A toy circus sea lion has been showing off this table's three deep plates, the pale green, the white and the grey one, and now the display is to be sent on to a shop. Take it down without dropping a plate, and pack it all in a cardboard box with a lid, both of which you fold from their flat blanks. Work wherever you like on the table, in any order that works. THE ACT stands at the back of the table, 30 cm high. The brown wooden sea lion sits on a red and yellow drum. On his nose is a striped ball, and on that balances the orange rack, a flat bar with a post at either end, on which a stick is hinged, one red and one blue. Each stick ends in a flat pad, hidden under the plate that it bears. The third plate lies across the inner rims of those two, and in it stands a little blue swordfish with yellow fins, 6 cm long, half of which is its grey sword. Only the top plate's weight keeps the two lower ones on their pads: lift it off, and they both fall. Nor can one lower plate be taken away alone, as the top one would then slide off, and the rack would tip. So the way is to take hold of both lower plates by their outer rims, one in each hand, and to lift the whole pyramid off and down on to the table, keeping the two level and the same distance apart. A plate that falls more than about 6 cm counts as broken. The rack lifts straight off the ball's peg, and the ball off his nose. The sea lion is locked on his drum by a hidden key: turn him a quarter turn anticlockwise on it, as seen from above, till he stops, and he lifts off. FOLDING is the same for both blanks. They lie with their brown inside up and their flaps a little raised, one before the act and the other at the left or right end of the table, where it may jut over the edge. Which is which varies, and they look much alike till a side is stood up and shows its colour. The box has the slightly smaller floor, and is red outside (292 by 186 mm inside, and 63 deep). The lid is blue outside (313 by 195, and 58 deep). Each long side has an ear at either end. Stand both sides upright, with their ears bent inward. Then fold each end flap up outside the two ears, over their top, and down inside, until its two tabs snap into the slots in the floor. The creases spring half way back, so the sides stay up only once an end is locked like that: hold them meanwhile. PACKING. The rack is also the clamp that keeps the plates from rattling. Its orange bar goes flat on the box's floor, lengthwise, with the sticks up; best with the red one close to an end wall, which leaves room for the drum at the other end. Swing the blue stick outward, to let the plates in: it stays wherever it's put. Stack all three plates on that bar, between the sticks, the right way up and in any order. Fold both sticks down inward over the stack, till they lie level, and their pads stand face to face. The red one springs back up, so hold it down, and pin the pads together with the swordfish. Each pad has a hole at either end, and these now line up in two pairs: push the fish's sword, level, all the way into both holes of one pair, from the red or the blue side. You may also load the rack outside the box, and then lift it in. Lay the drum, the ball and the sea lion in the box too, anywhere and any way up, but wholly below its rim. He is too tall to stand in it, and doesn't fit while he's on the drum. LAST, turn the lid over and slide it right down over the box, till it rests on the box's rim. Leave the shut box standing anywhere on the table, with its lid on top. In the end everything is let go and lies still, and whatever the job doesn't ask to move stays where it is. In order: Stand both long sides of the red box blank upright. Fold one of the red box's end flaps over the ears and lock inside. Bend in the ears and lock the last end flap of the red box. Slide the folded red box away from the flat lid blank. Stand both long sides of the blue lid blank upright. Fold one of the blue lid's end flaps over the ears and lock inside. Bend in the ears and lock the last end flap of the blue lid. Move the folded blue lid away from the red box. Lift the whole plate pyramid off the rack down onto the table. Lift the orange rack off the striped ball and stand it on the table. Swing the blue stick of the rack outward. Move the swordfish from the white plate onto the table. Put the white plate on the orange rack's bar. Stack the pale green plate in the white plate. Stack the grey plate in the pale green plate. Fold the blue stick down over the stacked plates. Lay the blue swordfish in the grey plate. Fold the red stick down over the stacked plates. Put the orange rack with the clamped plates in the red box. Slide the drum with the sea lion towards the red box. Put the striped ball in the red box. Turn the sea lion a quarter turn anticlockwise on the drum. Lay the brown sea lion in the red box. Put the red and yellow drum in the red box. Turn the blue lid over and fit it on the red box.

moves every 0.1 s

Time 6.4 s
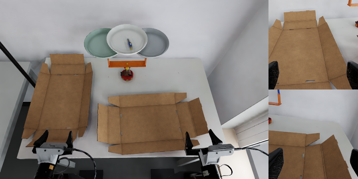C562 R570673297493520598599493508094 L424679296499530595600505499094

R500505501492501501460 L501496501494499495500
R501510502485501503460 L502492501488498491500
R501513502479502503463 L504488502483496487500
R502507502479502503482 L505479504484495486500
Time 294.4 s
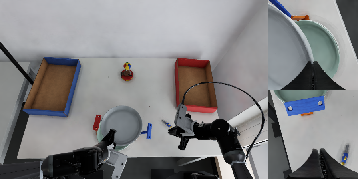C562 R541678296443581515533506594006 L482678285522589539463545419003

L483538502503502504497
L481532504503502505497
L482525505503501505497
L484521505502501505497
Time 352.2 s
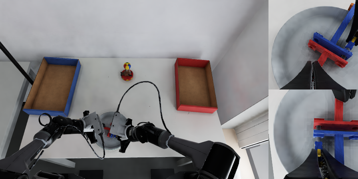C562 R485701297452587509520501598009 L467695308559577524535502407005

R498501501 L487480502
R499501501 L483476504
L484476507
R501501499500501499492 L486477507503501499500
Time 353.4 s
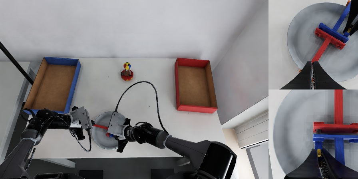C562 R483701297452587510522501597009 L456687309558579520535498406005

R498500500500501500492 L501489505503500499500
R498500500 L501489505503499499500
L501489505504499499500
L501489505504499499500
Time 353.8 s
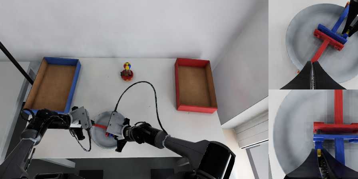C562 R482701297452587511524501597009 L456687309558579520535499406005

L501490505503500499500
L501491505503500499500
L501491505503500499500
L501491505503499498500
L501491505503499498500
L501491505503500499500
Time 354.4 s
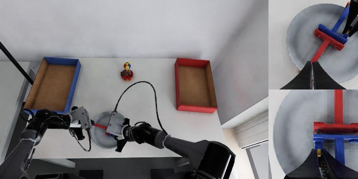C562 R482701297452587511523501597009 L456687309558579521535499406005

L502491505503500499500
L502491505503500498500
L502491505503500498500
L502491505503500499500
L502491505503499499500
R501501499500500500514 L500487515504492498525
R501501499500500500512 L497484526506485498525
R501500499500500500508 L492483534508478498540
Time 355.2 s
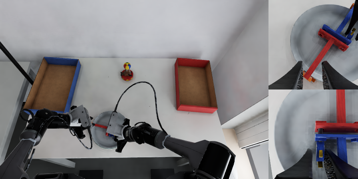C562 R483701297452587510523501597020 L455687311556579525542499409035

L489483538509475497540
R505485498 L487483536509476497540
R509471496499499500500 L485484533508477497533
R509470495 L488486525507482498519
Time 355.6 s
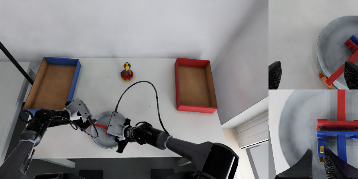C562 R484698296453588510522501598020 L451685320550576542562503421089

R502472505499500497540 L485486524507480498507
R495476517499502494540 L481485525507478497500
R492475523498503492540 L477484527508475497500
R494477524497503490536 L475483527508474497500
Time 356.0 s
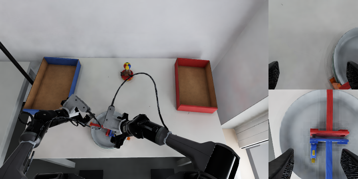C562 R482690300459591509522500598074 L447684325542574553577503436093

R494485518497503491523 L472482526508474497500
R495492512498502493508 L470482524508474497500
R497496506499502496500 L469481522508474497500
R499497502 L468481520508475498500
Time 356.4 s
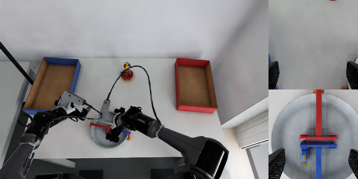C562 R480688304466594508525501597089 L440683330530571564590501457093

R500496501 L474482516507480499500
R500495500 L476483513507483499500
R500495500 L478483511507485500500
R500494500 L479483510507486500500
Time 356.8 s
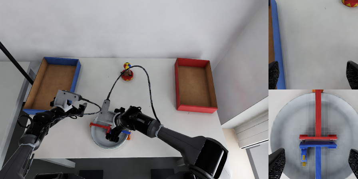C562 R480688304466594508525501597089 L435682332521570568596499471093

R500494500 L479483510507487501500
R500494500 L480483510507488501500
R500495499 L480483509507489501500
R500494499 L480482509507489502500
